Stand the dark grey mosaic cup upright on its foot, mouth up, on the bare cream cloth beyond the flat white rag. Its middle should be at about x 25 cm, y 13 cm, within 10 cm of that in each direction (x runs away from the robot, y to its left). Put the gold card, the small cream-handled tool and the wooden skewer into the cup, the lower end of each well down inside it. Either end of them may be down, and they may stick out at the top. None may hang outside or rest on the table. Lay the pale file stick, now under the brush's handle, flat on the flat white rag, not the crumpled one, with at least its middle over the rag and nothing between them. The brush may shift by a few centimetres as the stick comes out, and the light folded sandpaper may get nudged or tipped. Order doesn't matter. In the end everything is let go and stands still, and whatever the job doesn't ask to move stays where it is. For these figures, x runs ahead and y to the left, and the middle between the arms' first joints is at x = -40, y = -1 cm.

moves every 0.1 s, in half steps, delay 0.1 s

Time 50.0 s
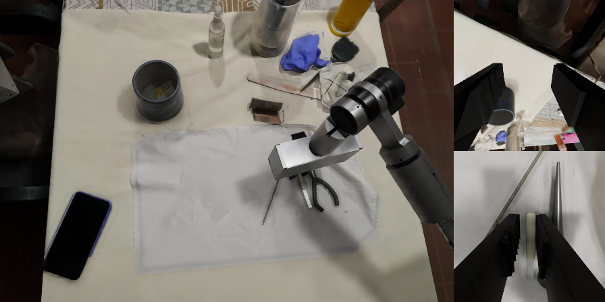C573 R547693294501600499597499525016e598637249 L422645324501597524453479586050e408618254

R500500500500500500495
R500500500500500500495
R500500500500500500495
R500502500500500500495
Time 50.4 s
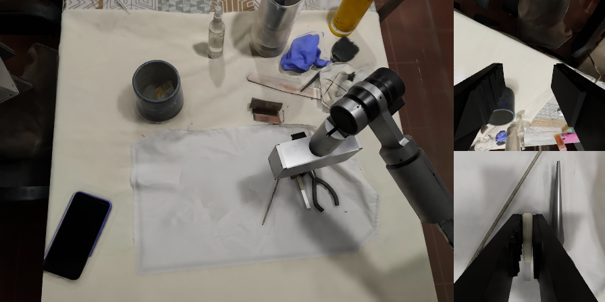C573 R547693294501600499597499525010e598637249 L422645324501597524453479586050e408618254

R500502500500500500495
R500500500500500500495
R489478513508498504509e506496506
R464422540523494513500e513480523
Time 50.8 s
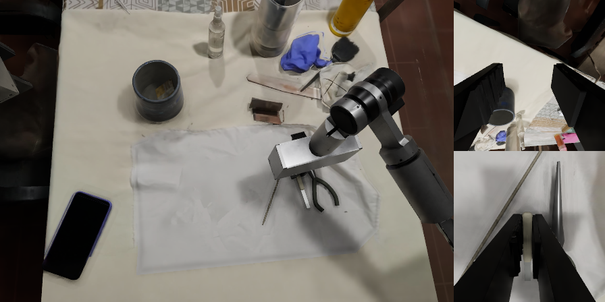C573 R547692294500600500597499526009e598636250 L422645324501597524453479586050e408618254

R441366555539490520500e520462541
R436342545545484522500e524452547
R445356521541482520500e524454541
R466408504527486511500e517468527
